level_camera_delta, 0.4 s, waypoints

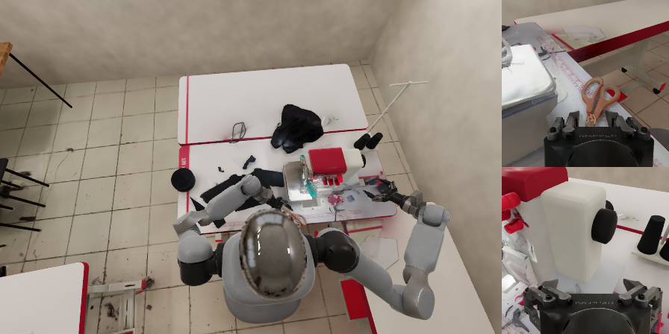R 583 1138 377, -47 58 67, 82 1 57, 102. L 192 1276 258, 74 57 -35, -43 1 -90, 44. Camera 1285, -2 92 39, 100 2 0

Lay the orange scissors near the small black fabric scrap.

L501504500500500500499
